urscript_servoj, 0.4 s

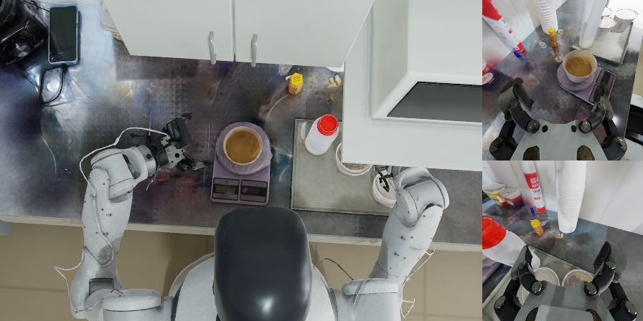R joints -86 -76 120 -127 -49 -27 60, 459 -334 189, 92 28 -26, 29 -96 1, 120. L joints 74 -64 -87 -114 35 -48 -57, 423 104 152, 39 -84 -38, -92 -39 -7, 120. Camera 86 21 1624, 19 -1 -98, -5 -100 0
servoj([-1.4959, -1.3240, 2.0957, -2.2233, -0.8564, -0.4773, 1.0449]) # right
rq_move(0) # right
servoj([1.2927, -1.1207, -1.5114, -1.9848, 0.6078, -0.8369, -1.0006]) # left
rq_move(0) # left

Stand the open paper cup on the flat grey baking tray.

servoj([1.2462, -1.1139, -1.3984, -1.9202, 0.6028, -0.8676, -0.9530]) # left
